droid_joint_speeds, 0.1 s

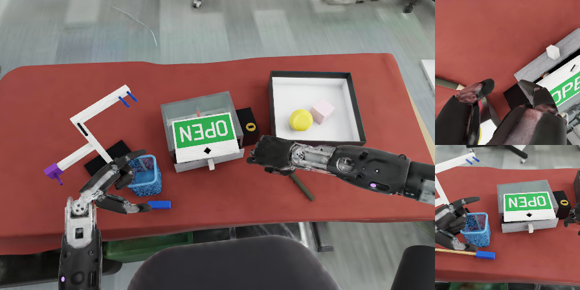R joints -68 -62 83 -96 35 -2 9, 373 -155 86, 34 22 -91, 40 85 35, 36, tips 19 7 142, 21 69 146, 4 36 88, -12 31 84, -31 31 83. L joints -15 7 5 -96 -4 -11 -51, 346 119 174, -8 -100 5, 89 -5 45, 103, tips 10 -22 135, 11 109 141, 15 37 84, 30 31 80, 47 27 75. Camera 98 -6 766, 46 -7 -89, -16 -99 -1

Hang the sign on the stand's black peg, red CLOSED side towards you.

[0.21, -0.18, -0.04, -0.01, 0.84, -0.16, -0.35, 0.66, 0.000, 0.000, 0.000, 0.000, 0.000, 0.000, 0.000, 0.000, 0.000, 0.000, 0.000, 0.000, 0.000, 0.000, 0.000, 0.00, 0.00, 0.00, 0.00, 0.00, 0.00, 0.00, 0.00, 0.000, 0.000, 0.000, 0.000, 0.000, 0.000, 0.000, 0.000, 0.000, 0.000, 0.000, 0.000, 0.000, 0.000, 0.000]
